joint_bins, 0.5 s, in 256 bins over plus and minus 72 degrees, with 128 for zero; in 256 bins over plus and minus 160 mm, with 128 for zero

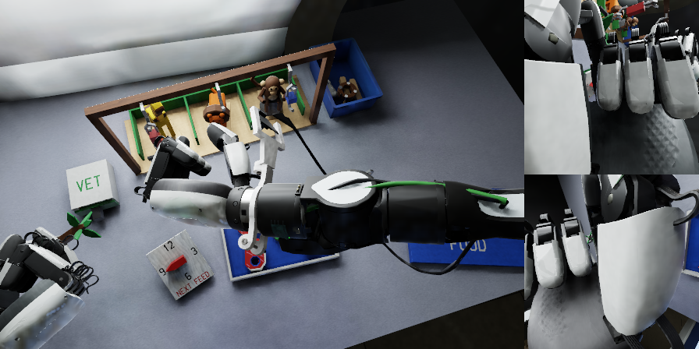R joints -21 -79 54 -70 -2 -94, 472 67 186, 86 2 -50, 9 -99 11, 26, tips 23 99 80, 27 51 86, 23 74 8, 41 72 -2, 58 70 -13. L joints 97 -46 55 9 -84 146, 388 310 150, 80 20 -57, 20 -98 -5, 11, tips 34 -90 67, 36 -56 74, 15 -76 6, 30 -74 -6, 46 -72 -18. Camera 225 27 636, 36 -7 -93, -20 -98 0

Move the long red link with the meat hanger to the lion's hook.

123 111 137 49 111 203 86 128 128 128 128 128 128 128 128 128 128 128 128 128 128 128 128 128 128 128 128 128 0 128 128 128 128 128 128 128 128 128 128 128 128 128 128 128
